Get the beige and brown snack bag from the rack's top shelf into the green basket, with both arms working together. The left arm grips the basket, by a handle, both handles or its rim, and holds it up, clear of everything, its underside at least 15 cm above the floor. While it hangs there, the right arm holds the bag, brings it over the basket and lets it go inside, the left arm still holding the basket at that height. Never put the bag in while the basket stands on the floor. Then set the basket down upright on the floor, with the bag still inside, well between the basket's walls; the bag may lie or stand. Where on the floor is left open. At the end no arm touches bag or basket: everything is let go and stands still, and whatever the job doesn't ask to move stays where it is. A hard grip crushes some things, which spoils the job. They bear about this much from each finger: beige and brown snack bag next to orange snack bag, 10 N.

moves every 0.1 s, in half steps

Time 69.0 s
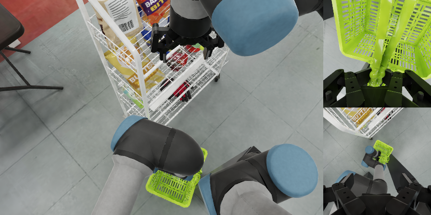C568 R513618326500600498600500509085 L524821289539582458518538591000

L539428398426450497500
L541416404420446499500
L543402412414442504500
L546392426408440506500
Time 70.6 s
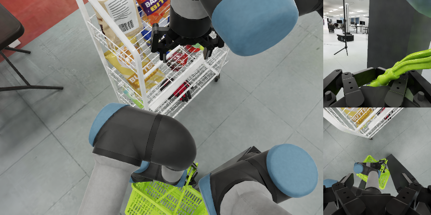C568 R513618326500600498600500509085 L541768284599510511512485402006

L500500500500500500500
L500500500500500500490
L513494490509506498487
L491506507468482508500
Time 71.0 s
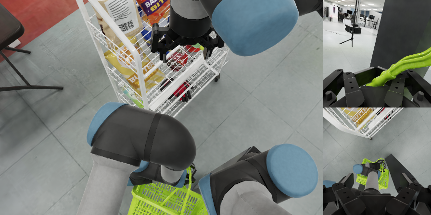C568 R513618326500600498600500509085 L540768285598513514517478404000

L505500496
hold
hold
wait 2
L477494513504496499500
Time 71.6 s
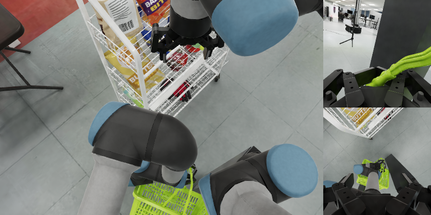C568 R513618326500600498600500509085 L540767285598512515517478404000

L421480545520486497500
L347460578538476496500
L296450587550468499500
L295452570550470501500
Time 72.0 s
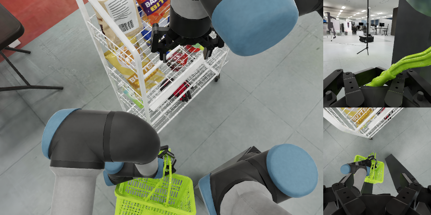C568 R513618326500600498600500509085 L513761297595506531531499405000

L349466541537478504500
L425484518517490502500
L479494506
L500498503
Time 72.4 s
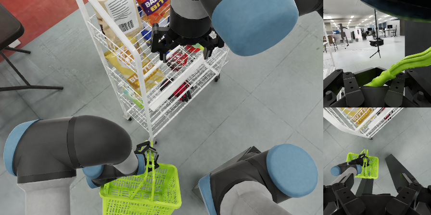C568 R513618326500600498600500509085 L499758300592503539538510408000

hold
hold
L500494500507502502500
L498480497521508504500
L494460489543516509500
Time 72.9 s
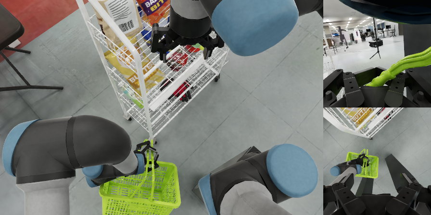C568 R513618326500600498600500509085 L499756300593501536535518408000

L489444480565526515500
L482438471583532521500
L471442464597538525500
L461452460606540531500
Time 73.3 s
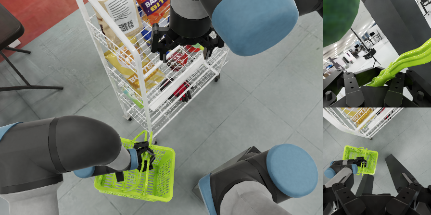C568 R513618326500600498600500509085 L495746294599501516511567426000

L448468460614544537500
L436484464615544542500
L420500474612546544500
L411510484604546545500
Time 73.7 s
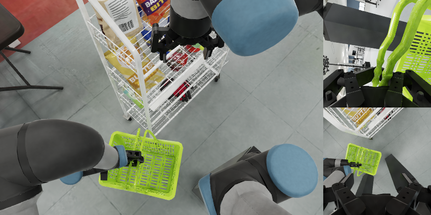C568 R513618326500600498600500509085 L483744288597524494475596490000

L404514495596542547500
L404514505582538545500
L411512510567530539500
L427508512548524531500
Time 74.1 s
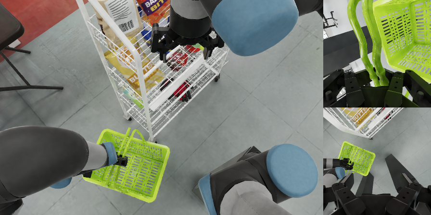C568 R513618326500600498600500509085 L466746289585553492455578544000

L455504508531514519500
L481500505513506510500
L496500501
L497498500
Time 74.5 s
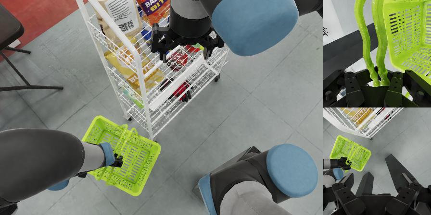C568 R513618326500600498600500509085 L462747290580559494452571553000

hold
hold
hold
L498494501503502500500
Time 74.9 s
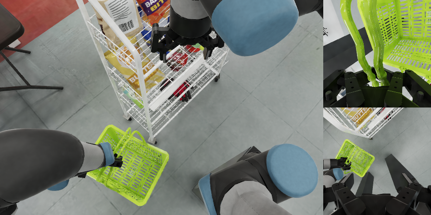C568 R513618326500600498600500509085 L462747290580559494453570553000

L497480505508510504500
L492460509515518509500
L487436513524528514500
L484416512531536519500
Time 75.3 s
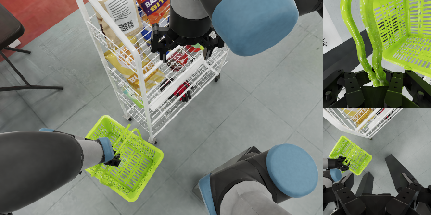C568 R513618326500600498600500509085 L460739291576565491456561566000

L480398511537544521500
L478384507541552526500
L476374501544558526500
L475364494544564529500
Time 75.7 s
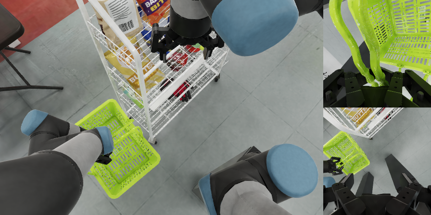C568 R513618326500600498600500509085 L456717293560579487475534590000

L473360486542566530500
L471356477540570532500
L471358470540570532500
L470362462538570531500
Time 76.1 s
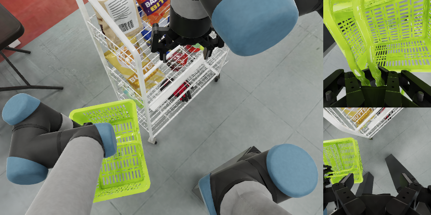C568 R513618326500600498600500509085 L450691288537592488513508599000

L470370455533568532500
L470380452528566532500
L471394451522560531500
L473408453518554526500
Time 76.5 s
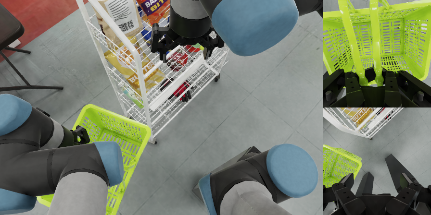C568 R513618326500600498600500509085 L445669280514599495551498586000

L475422456514546524500
L479438463511538520500
L485456471507528515500
L491474482505518509500
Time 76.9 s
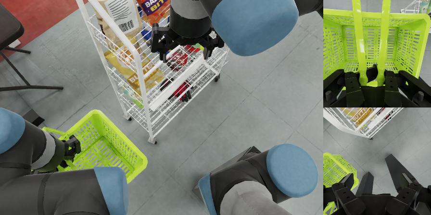C568 R513618326500600498600500509085 L441658273501600500569499572000

L497490492501508504500
hold
hold
hold
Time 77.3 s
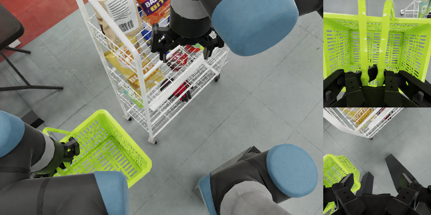C568 R513618326500600498600500509085 L441658273500600500570500571000

hold
hold
hold
hold
hold
